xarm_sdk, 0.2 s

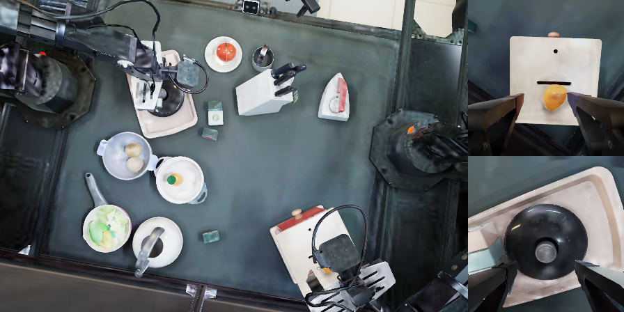R -35 -189 62, 0 1 -100, 100 10 0, 59. L 293 244 173, -19 -16 -97, -60 80 -2, 51. Camera 165 37 785, -9 -2 -100, -17 99 0
right.set_servo_cartesian([-34.8, -189.1, 61.5, -180.0, -0.4, 95.5])
right.set_gripper_position(837)
left.set_servo_cartesian([293.0, 244.2, 172.5, -179.0, -14.2, -143.5])
left.set_gripper_position(715)

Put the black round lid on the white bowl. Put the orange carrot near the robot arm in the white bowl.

right.set_servo_cartesian([-35.0, -189.1, 61.7, -180.0, -0.5, 95.6])
right.set_gripper_position(850)
left.set_servo_cartesian([294.6, 262.3, 167.8, -179.5, -15.1, -145.6])
left.set_gripper_position(733)
